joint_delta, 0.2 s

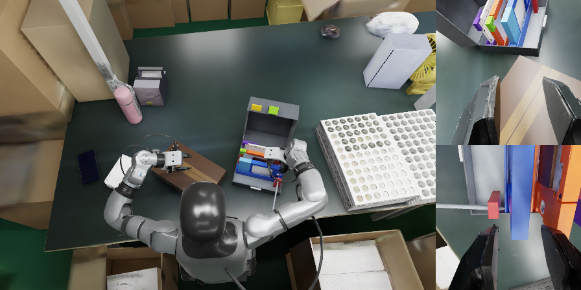R joints -96 -89 96 4 33 26 68, 277 -281 154, 6 9 -99, 96 -29 3, 36. L joints -54 75 -22 -15 -41 24 -65, 278 78 238, 15 -82 -55, -95 2 -30, 36. Camera -131 -30 1120, 47 0 -88, -5 -100 -2

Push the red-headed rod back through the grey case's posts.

R545464476560584358488501 L500500500500500500500501
